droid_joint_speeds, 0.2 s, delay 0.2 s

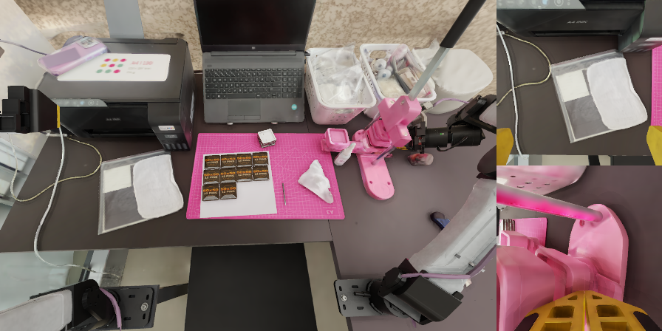R joints -38 143 113 -77 -53 -44, 412 -466 54, 35 74 -58, 12 -65 -75, 0. L joints 13 78 97 -81 5 11, 285 358 313, 47 2 -88, 2 -100 -1, 94. Camera 56 0 562, 48 -3 -88, -3 -100 2

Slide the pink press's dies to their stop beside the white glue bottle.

[-0.20, -0.16, 0.08, 0.13, 0.23, 0.05, 1.00, 0.00, 0.00, 0.00, 0.00, 0.00, 0.00, 0.00]
